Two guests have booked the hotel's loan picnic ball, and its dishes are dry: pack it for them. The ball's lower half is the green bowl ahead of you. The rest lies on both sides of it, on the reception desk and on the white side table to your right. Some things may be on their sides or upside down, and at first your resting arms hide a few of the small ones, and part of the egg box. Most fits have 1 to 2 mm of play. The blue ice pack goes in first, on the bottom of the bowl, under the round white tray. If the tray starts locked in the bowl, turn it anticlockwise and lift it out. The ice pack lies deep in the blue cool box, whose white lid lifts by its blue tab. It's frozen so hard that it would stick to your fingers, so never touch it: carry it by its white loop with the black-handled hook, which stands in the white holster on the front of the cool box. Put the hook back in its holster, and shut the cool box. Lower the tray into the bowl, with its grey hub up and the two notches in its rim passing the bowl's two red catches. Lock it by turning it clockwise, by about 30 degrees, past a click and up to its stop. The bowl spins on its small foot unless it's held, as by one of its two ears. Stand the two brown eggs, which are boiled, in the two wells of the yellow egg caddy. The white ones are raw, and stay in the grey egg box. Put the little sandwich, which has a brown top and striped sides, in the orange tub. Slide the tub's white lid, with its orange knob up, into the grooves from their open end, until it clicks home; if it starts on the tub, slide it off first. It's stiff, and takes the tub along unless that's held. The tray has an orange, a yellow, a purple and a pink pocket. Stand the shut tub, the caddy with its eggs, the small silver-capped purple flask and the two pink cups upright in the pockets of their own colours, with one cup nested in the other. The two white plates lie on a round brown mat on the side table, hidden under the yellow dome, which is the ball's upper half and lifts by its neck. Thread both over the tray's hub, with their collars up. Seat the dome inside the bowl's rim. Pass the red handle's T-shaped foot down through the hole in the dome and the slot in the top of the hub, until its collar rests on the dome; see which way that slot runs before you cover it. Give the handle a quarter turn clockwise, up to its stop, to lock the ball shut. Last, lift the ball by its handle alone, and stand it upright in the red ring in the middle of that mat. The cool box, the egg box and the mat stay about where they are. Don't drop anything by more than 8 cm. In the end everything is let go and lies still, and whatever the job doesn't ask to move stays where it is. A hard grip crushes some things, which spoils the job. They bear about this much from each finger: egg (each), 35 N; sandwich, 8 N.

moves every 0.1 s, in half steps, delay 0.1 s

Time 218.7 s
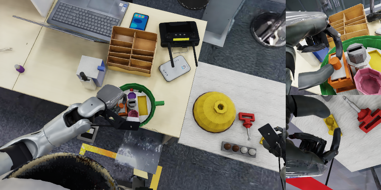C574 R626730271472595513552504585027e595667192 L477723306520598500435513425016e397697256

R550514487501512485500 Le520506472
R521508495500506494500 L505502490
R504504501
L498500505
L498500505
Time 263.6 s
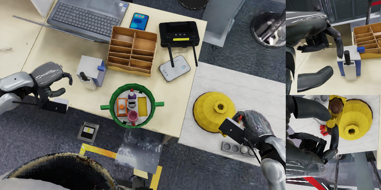C574 R572702283465594499501502600014e592669191 L429700318535594496426525437024e347671265

R386490544504462501490
R384490544504462501490
R384492544503464501490
R382494545503464503490
R382498545503462503490
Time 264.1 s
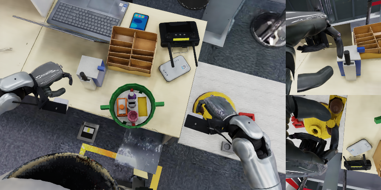C574 R543702293467594488468501595014e585675210 L429700318535594496426525437024e347671265

R383508542501462502490
R383514542501464502490
R385524542503464501490
R387530541503464501490
R396530536501468502490
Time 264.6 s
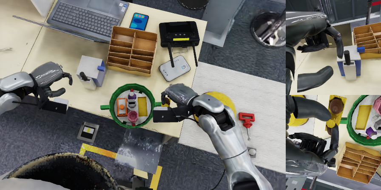C574 R518708301472594479441501581014e574677229 L429700318535594496426525437024e347671265

R404526533501472502490
R426534525501478502490
R447540518501484502490
R475546508500494500490
R489546504
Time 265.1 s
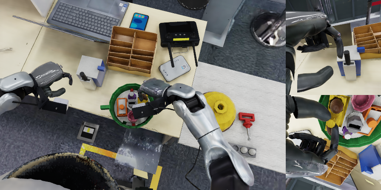C574 R499719308476594474426500568014e559675243 L429700318535594496426525437024e347671265

R497528499e494496506
R497510497e502494506
R503498503
hold
hold
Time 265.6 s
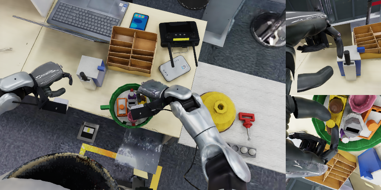C574 R499723308476594474426500568014e557674245 L429700318535594496426525437024e347671265

hold
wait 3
R498508501500496500490
R496516501497494499490
R496520501
R496518501
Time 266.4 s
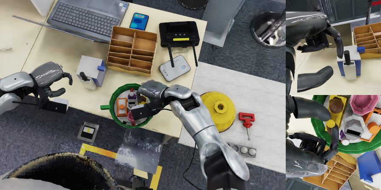C574 R499725308477593473425501566014e556674246 L429700318535594496426525437024e347671265

R498520501
R498520501
R497510499
hold
hold
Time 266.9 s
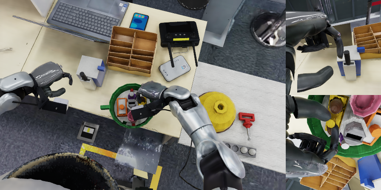C574 R499728308477593473425501566014e553674247 L429700318535594496426525437024e347671265

hold
hold
R500500500500500500514
R500500500500500500514
R500498500500500500511
R501496502
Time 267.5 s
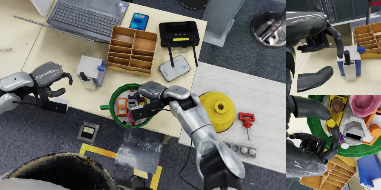C574 R499728308477593473425501566019e554674247 L429700318535594496426525437024e347671265

R503476501
R501456502
R504448501
R507450502e535486498
R521464499503508497540e540490493
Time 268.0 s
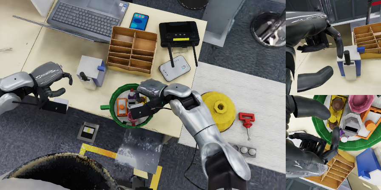C574 R498720307477593472425501566020e558673245 L429700318535594496426525437024e347671265

R535476498504512494540
R562492489502522493538
R580500485503530490522
R604504477504538486511
R616504475504544486500
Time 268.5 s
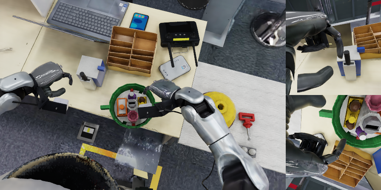C574 R514715306479596481442503581074e572674235 L429700318535594496426525437024e347671265

R624506472504546486500
R623506470504546486500
R621504471503546484500
R619504472503546484500
R619504472504546486500
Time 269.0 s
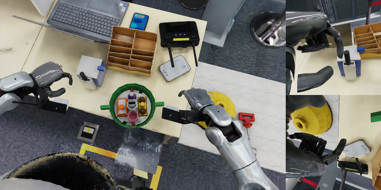C574 R544715300487599493481504598074e584675217 L429700318535594496426525437024e347671265

R617506472504546486500
R617504472503544484500
R614502473504544486500
R588502478502534489500
R560504484500522494500e492512471
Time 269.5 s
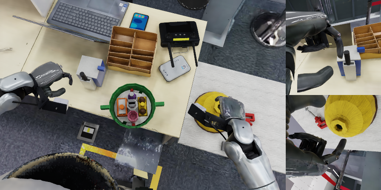C574 R571715295498600500517501599074e590673205 L429700318535594496426525437024e347671265

R529502492501510497500e486516484
R502506495
R497502499
R500500500
R498500501
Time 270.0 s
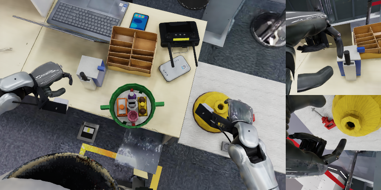C574 R576715294500600500524500597074e588675203 L429700318535594496426525437024e347671265

R502512518
R509522537
R509526545
R507524546e468522541
R504526530e467524526
R497530516501502502500
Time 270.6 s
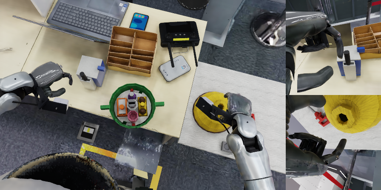C574 R579722302500600500523500597074e584677209 L429700318535594496426525437024e347671265

R498532507
R499534503
R498520501
R498506501
hold
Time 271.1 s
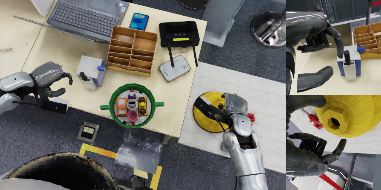C574 R578728303500600500524500597074e581680211 L429700318535594496426525437024e347671265

hold
R500500500500500500460
R500500500500500500460
R500500500500500500460
R500500500500500500460
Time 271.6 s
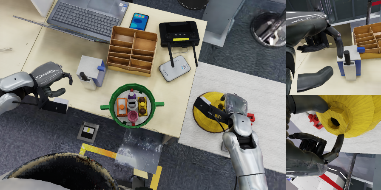C574 R578728303500600501524500597051e581680211 L429700318535594496426525437024e347671265

R500500500500500500460
R500500500500500500460
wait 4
R500482500
R500462500
R503446503
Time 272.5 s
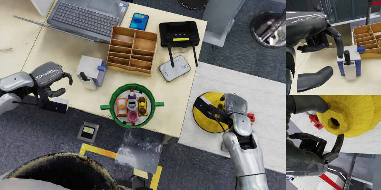C574 R578725303500600500524500597051e581679210 L429700318535594496426525437024e347671265

R505442502
R513450502500502500490e502500495
R521460499e499502496
R544480491498504505490
R569490485496504506490
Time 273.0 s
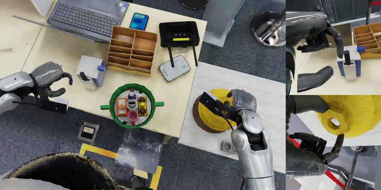C574 R582714303498600499525502597051e585677209 L429700318535594496426525437024e347671265

R602494475496508501490
R613494472496510501490
R617498466498514501490
R614496463500514500490
R612498457500514500490
